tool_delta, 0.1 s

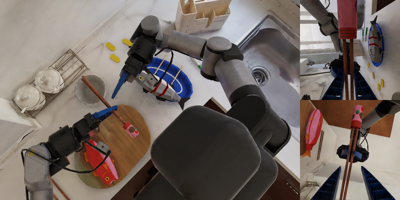R -126 822 194, -48 -3 -88, 21 -97 -8, 45. L -127 827 143, 80 17 57, -13 98 -12, 17. Camera 1240, 0 98 21, 100 0 0

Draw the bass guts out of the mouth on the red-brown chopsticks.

R499489512485490521499 L500500500500500500493
